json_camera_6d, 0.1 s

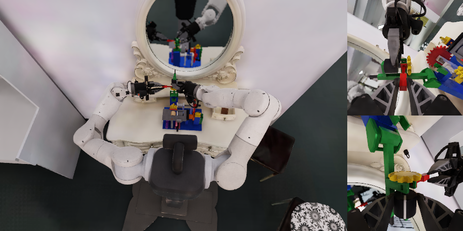R 11 -191 1180, -75 -35 56, -66 36 -66, 35. L -69 -168 1189, 97 -9 22, -4 85 53, 11. Camera 1242, 1 -47 -88
{"right": {"position": [0.011, -0.191, 1.180], "rotation": [-0.033, 0.864, 0.503, -0.659, 0.360, -0.661], "gripper": 0.035}, "left": {"position": [-0.069, -0.168, 1.189], "rotation": [0.232, 0.525, -0.819, -0.037, 0.846, 0.532], "gripper": 0.011}}

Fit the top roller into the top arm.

{"right": {"position": [0.011, -0.191, 1.180], "rotation": [-0.032, 0.864, 0.503, -0.659, 0.360, -0.660], "gripper": 0.000}, "left": {"position": [-0.064, -0.168, 1.189], "rotation": [0.231, 0.525, -0.819, -0.036, 0.846, 0.532], "gripper": 0.000}}
